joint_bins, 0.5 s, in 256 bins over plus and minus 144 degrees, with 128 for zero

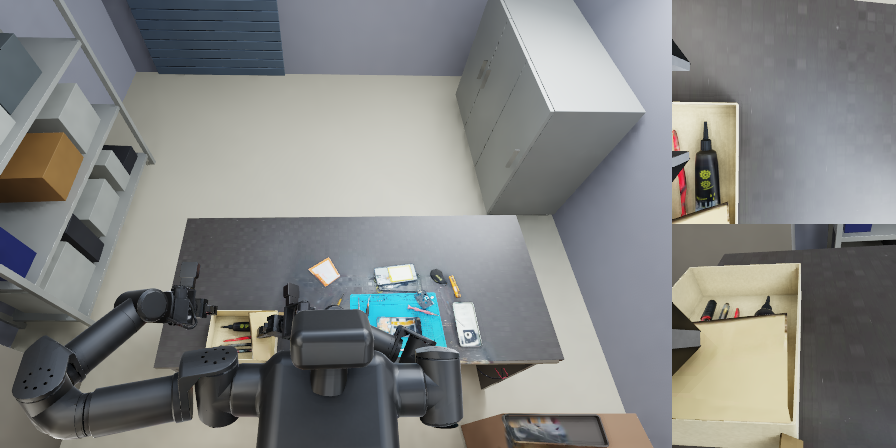R joints -24 -9 65 -98 -116 23 -53, 236 227 86, -1 71 -70, 0 -70 -71, 0. L joints -51 107 -68 -131 122 43 36, 278 400 177, 27 0 -96, 0 -100 0, 60. Camera -127 -1 1329, 54 -1 -84, 0 -100 2

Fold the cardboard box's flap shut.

126 128 131 129 127 126 130 0 128 128 128 128 128 128 128 144
